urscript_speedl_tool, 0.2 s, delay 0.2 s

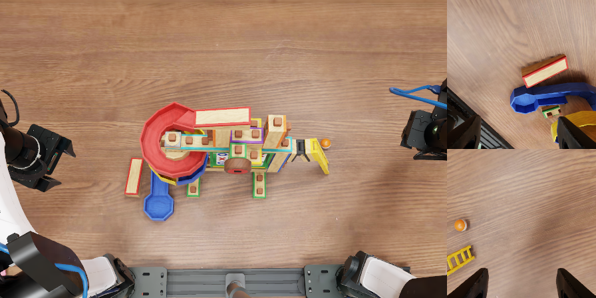R 394 690 249, 9 95 28, 95 0 -31, 49. L -301 712 190, 22 97 1, 39 -10 92, 55. Camera 910, 2 95 31, 100 -2 0

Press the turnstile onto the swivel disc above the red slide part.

speedl(in_tool([0.000, 0.000, 0.000, 0.00, 0.00, 0.00]), a=5) # right
rq_move(121) # right
speedl(in_tool([0.051, -0.084, 0.030, 0.12, -0.03, 0.27]), a=5) # left
rq_move(103) # left
